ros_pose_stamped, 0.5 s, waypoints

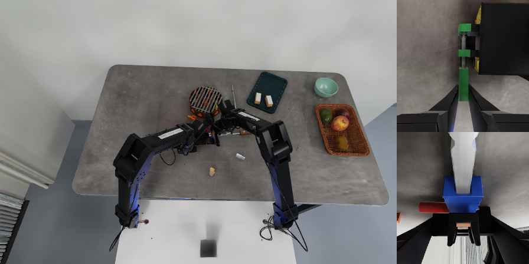R 390 15 24, -9 71 -70, -99 -13 -1, 76. L 314 88 23, 22 4 -97, 14 -99 -1, 11. Camera -126 47 979, 49 -1 -87, 1 -100 2
right_pose: {position: {x: 0.3897, y: 0.0154, z: 0.0239}, orientation: {x: -0.694, y: 0.607, z: 0.289, w: 0.257}}
right_gripper: {position: 0.0762}
left_pose: {position: {x: 0.3145, y: 0.0883, z: 0.0231}, orientation: {x: -0.991, y: -0.069, z: -0.113, w: 0.012}}
left_gripper: {position: 0.0109}

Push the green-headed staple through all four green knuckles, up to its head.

right_pose: {position: {x: 0.3889, y: 0.0150, z: 0.0241}, orientation: {x: -0.693, y: 0.608, z: 0.292, w: 0.256}}
right_gripper: {position: 0.0746}
left_pose: {position: {x: 0.3252, y: 0.0897, z: 0.0227}, orientation: {x: -0.992, y: -0.066, z: -0.109, w: 0.005}}
left_gripper: {position: 0.0000}
